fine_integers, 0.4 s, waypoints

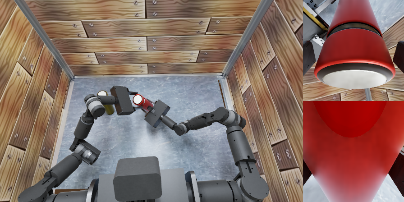R 544 -22 111, 74 61 -28, 67 -64 38, 65. L 512 20 226, 31 -68 -67, 95 27 16, 86. Camera 7 -35 1117, 49 -3 -87, -7 -100 -1
54376,-2175,11091,-20377,-12344,-17740,6540,51183,2048,22578,14771,18244,-4700,8600

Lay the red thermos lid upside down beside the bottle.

54401,-2236,11071,-20394,-11151,-16967,5229,51628,1694,22656,11933,17028,-6527,8600
